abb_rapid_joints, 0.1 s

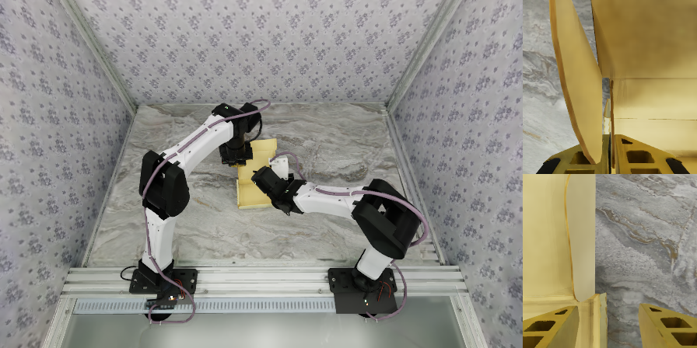R joints 52 99 54 -12 38 35, 323 -62 75, 74 -4 -67, 3 -99 10, 38. L joints -35 122 112 -78 -4 -38, 358 83 114, 6 4 -100, 10 -99 -3, 1. Camera -113 -3 855, 50 1 -86, 0 -100 -1
T_ROB_R: MoveAbsJ [51.7,98.8,54.4,-12.3,37.5,35.4], vmax, fine, tool0;
T_ROB_R: g_MoveTo 37.5;
T_ROB_L: MoveAbsJ [-34.6,122.3,112.1,-77.8,-3.6,-38.1], vmax, fine, tool0;
T_ROB_L: g_MoveTo 1.1;

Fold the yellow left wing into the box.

T_ROB_R: MoveAbsJ [50.4,99.1,55.0,-4.8,37.1,32.0], vmax, fine, tool0;
T_ROB_R: g_MoveTo 38.0;
T_ROB_L: MoveAbsJ [-34.6,122.3,111.8,-77.9,-3.7,-38.3], vmax, fine, tool0;
T_ROB_L: g_MoveTo 0.0;
